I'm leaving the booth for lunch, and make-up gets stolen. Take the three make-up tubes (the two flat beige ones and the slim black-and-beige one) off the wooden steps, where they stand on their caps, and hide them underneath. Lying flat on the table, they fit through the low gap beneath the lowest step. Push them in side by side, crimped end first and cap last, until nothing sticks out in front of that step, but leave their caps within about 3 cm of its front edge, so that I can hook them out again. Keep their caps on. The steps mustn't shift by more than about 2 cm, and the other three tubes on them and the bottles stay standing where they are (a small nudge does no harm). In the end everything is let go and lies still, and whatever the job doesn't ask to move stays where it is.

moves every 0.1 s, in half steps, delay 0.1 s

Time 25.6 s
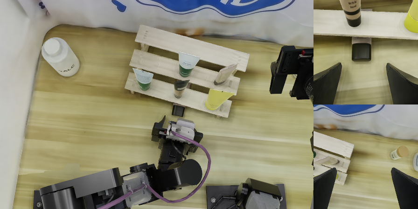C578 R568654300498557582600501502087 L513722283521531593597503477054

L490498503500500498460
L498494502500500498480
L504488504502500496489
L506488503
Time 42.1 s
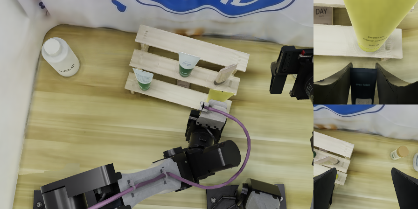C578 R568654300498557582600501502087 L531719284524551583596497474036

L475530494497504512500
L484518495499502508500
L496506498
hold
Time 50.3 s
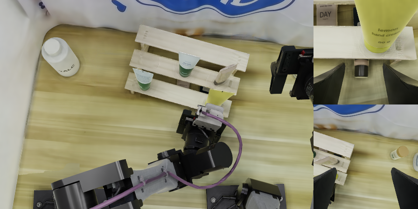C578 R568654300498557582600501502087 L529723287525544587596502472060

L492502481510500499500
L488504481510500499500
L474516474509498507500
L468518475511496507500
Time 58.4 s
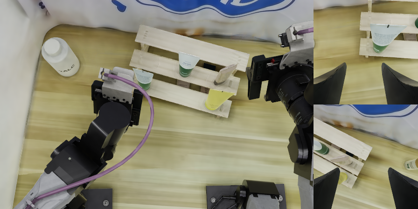C578 R553662301482554582598500522077 L476688296518552584598502478056

R458532500500490502494 L469458509500514498507
R452534502502488502494 L461460509496514498507
R444540499500486504500 L451452514496510498500
R460534497500490502500 L469456511500512498500
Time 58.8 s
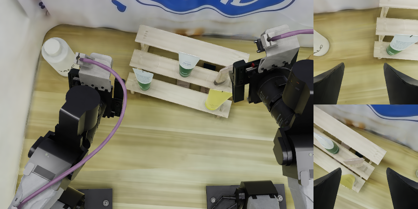C578 R544667301473553581595501531071 L466682299517554582598501479063

R480520496 L479464508500514498507
R496508496 L480476504496514500507
L480476506498510500500
L486476505500510500500
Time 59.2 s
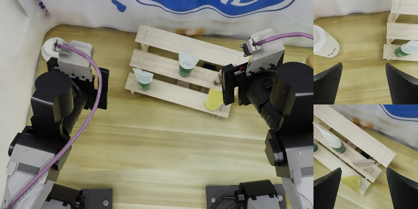C578 R542669301471553580594501534071 L460678302519555581597501477069

R500504498 L488478501500510500500
R500504498 L492482499498508498500
R500504498 L494482499500508498500
L496484500500506498500
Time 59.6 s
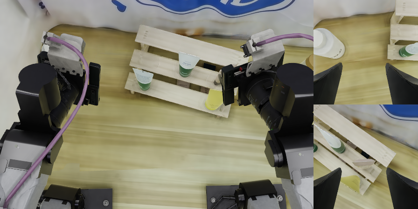C578 R542669301472552580594501533071 L457676303521556580597500475069

L494484499
L494486499
L496486498
L502490496
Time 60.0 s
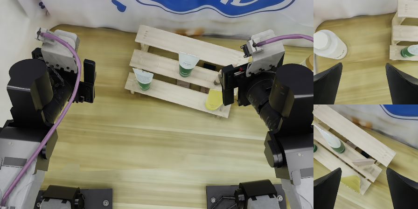C578 R542669301472553580595501532071 L455674304521556580597500475069

L505492494
L505494494
L505494494
L503494494
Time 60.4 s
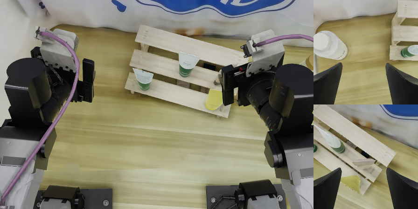C578 R542669301472553580595501532071 L455674304522556580596500474069

L504492496
L504492496
L502492498
L502494498
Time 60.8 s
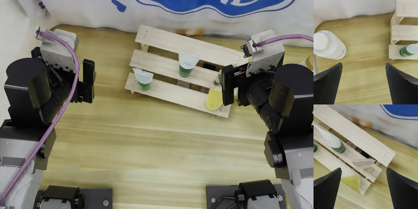C578 R542669301472553580595501532071 L455674303523556579596499473069

L500496498
hold
hold
hold
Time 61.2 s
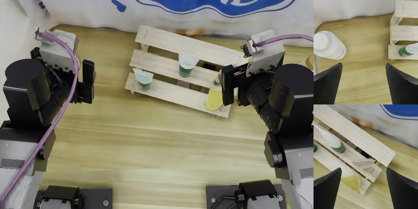C578 R542669301472553580595501532071 L455673303523556580596499473069

hold
R497514508492498499500
R493530515484496495500
R491536517479494492500
R492534519479494492500
R496516518485494493500
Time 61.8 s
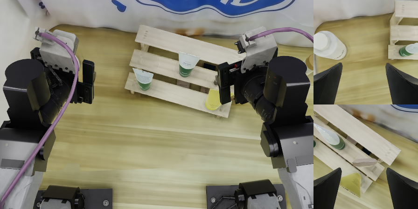C578 R541677302472563573594503534071 L455673303523556580596499473069

R499494514496494494500
R497490512498494494500
R499494512498496494500
R497498514496496494500
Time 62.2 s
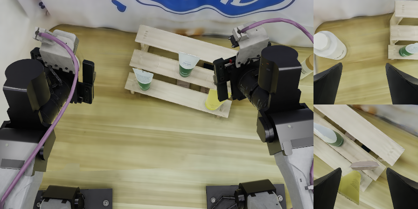C578 R540679304472566569594503535071 L455673303523556580596499473069

R497502514494496495500
R497500514494494495500
R499496512496496494500
R499490510
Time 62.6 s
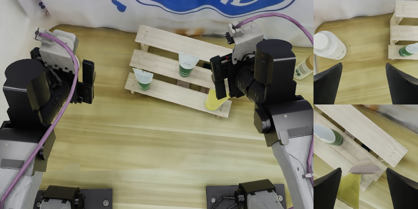C578 R540682305472571565593503536071 L455673303523556580596499473069

R499486510
R501484508
R501486508
R503486508
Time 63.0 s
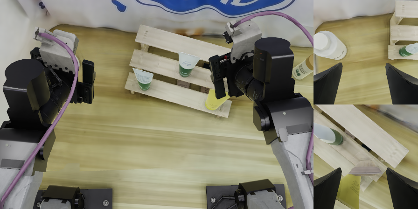C578 R540682305472571565593503537071 L455673303523556580596499473069

R501488508
R502494504
hold
hold
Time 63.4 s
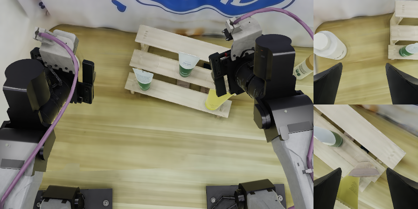C578 R540680306472570565593502537071 L455673303523556580596499473069

hold
hold
R500500500500500500462
R500500500500500500462
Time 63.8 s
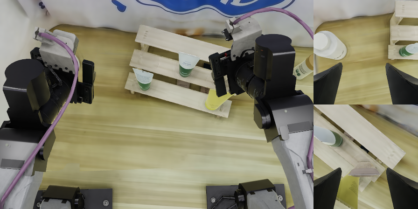C578 R540680306472570565593501538054 L455673303523556580596499473069

R500500500500500500480
R500500500500500500493
R500500500500500500493
R500500500500500500493
R500480500
R500462500
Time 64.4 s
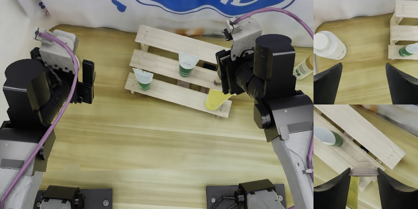C578 R540680305473571564593502537041 L455673303523556580596499473069

R500424504
R501398506
R501384506506500501490
R501384506506500501490
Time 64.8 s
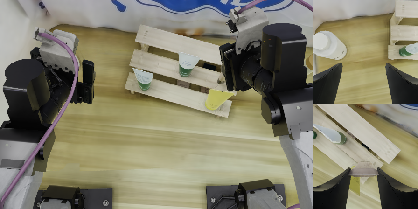C578 R540665304473572564593502538041 L455673303523556580596499473069

R499386506506500501504
R499388506
R499426506
R501464506
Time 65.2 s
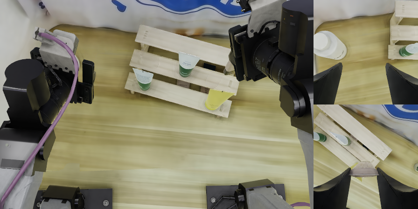C578 R540647305472570565593501538040 L455673303523556580596499473069

R500496502
hold
hold
hold
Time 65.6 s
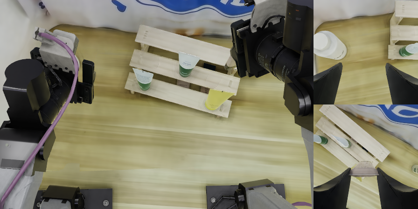C578 R540647305473571565593501538040 L455673303523556580596499473069

hold
R482500477494506499500
R462502455488510497500
R449500440486516495500
R469496463492518499500
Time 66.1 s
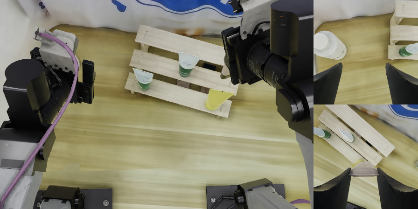C578 R534648298474576560592501539040 L455673303523556580596499473069

R475496464494526499500
R470498452490528497500
R455500442486528497500
R453508448486530497500
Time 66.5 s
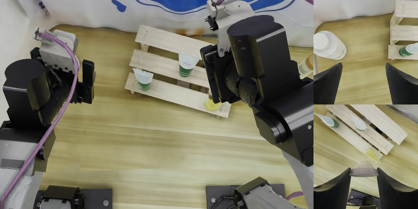C578 R527648289480581555594500534040 L455673303523556580596499473069

R454520454486534497500
R460524459488532497500
R463536465490532499500
R463546469492530501500
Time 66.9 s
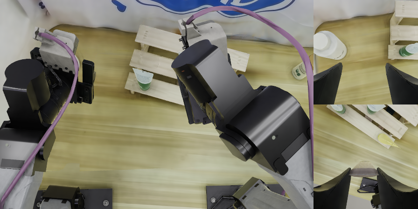C578 R518651280488587549597500525040 L455673303523556580596499473069

R467554469490528499500
R470570472488526497500
R470578476488524497500
R468584477486522497500
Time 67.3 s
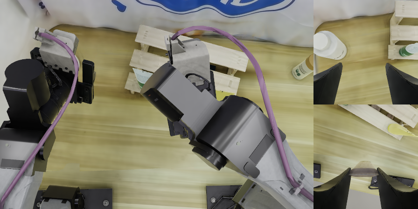C578 R512661275492590544599500517040 L455673303523556580596499473069

R481560484490518497500
R480560482492516497500
R474570478490516499500
R472584472488516497500
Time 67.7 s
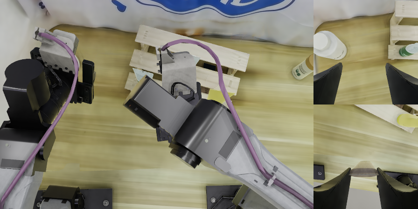C578 R508670271495592539599501511040 L455673303523556580596499473069

R482562479490514497500
R480564478488514497500
R474570474488514499500
R469588466484514497500
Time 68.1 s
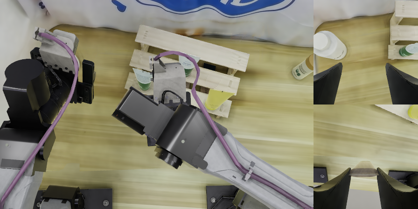C578 R504679269498594535600501506040 L455673303523556580596499473069

R480568472486510495500
R482566473486512497500
R478572474486512499500
R477580470486512497500
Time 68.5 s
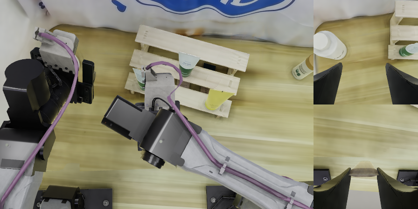C578 R499689266499595530600501501040 L455673303523556580596499473069

R489580483488510495500
R496574498494508497500
R506564522508506497500
R513558537520504494500
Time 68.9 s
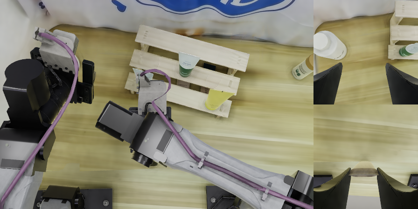C578 R495700266498596528600502499040 L455673303523556580596499473069

R521550554533504491500
R526546566541504490500
R532546570547504488500
R536548567547506486490
